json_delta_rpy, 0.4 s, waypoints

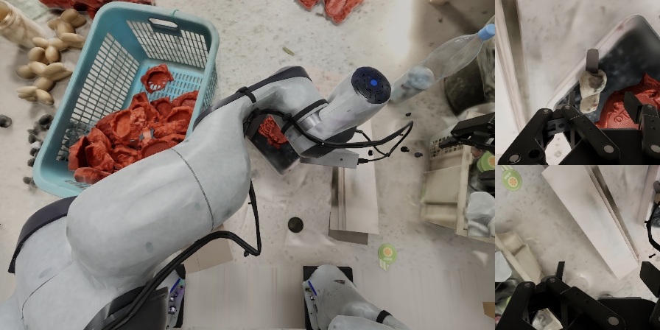R 387 -446 394, 0 0 -100, 69 73 0, 88. L 488 -214 159, 0 0 -100, 11 99 0, 62. Camera 313 -30 789, 16 2 -99, 0 -100 -2

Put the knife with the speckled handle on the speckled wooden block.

{"right": {"position": {"x": -0.1, "y": 0.1, "z": 0.1}, "rotation": {"roll": 0.0, "pitch": -0.1, "yaw": 0.1}}, "left": {"position": {"x": 0.2, "y": -1.2, "z": -65.0}, "rotation": {"roll": 0.0, "pitch": -0.1, "yaw": 3.2}, "grip": 0.79}}
